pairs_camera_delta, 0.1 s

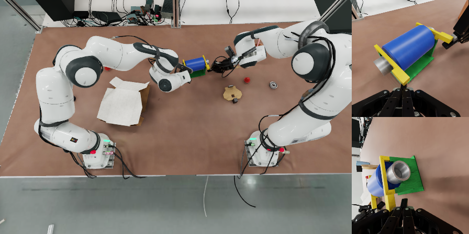R 234 -328 1118, -75 9 65, 65 30 70, 1. L 70 -286 1110, 36 -36 86, 86 48 -16, 0. Camera 1051, -1 -30 -95

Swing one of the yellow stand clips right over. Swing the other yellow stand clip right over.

R: position x=-1 y=-18 z=-42 rotation rx=-0.5 ry=+0.2 rz=+0.0 grip=+1 | L: position x=-5 y=-17 z=-44 rotation rx=-0.3 ry=-0.5 rz=+0.7
